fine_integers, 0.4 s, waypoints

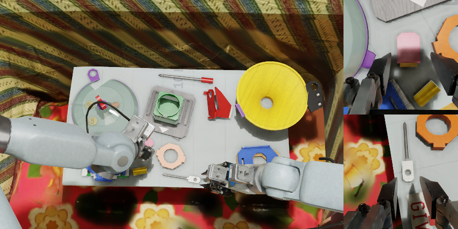R 280 -85 45, 5 57 -82, 100 -9 0, 30. L 367 98 51, 26 -14 -95, -48 -87 0, 50. Camera 117 -5 1316, 27 2 -96, 7 -100 0
27953,-8482,4467,-19646,-17953,-6215,3003,36703,9768,5147,29370,-7590,4482,5028

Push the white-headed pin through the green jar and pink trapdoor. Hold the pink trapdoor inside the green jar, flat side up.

28114,-8262,4349,-19620,-17978,-6267,2960,36875,9712,4966,29350,-7490,4463,4968
